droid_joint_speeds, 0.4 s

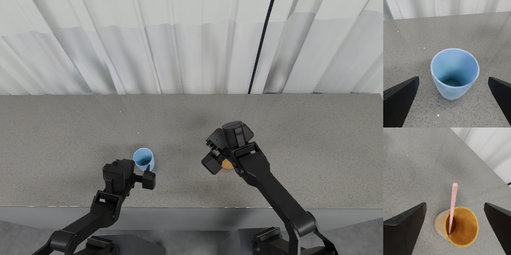R joints 19 76 47 -21 0 -26, 338 -138 220, 63 21 -75, 60 -74 29, 72. L joints -15 74 12 28 0 -1, 305 173 128, 80 -21 -56, -25 -97 1, 86. Camera -22 -39 999, 48 0 -88, -4 -100 -2

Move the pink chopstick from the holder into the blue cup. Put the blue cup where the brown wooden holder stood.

[0.00, 0.13, 0.00, 0.12, 0.00, 0.02, 0.60, -0.03, 0.53, 0.01, 0.52, -0.02, -0.01, 0.00]
